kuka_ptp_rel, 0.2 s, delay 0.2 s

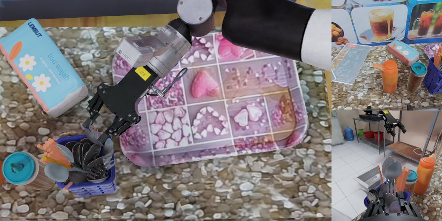R joints 88 22 -111 -66 84 -18 67, 376 102 229, -44 87 -21, 89 45 0, 29. L joints 79 35 -84 -126 -56 30 -49, 259 442 258, 76 -28 -58, -36 -93 -2, 69. Camera 178 53 959, 25 -9 -97, -35 -94 0

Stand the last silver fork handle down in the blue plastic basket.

R: PTP_REL {A1 0.24, A2 1.84, A3 0.02, A4 -0.67, A5 0.03, A6 -0.03, A7 -0.04}
R: GRIP(29.7)
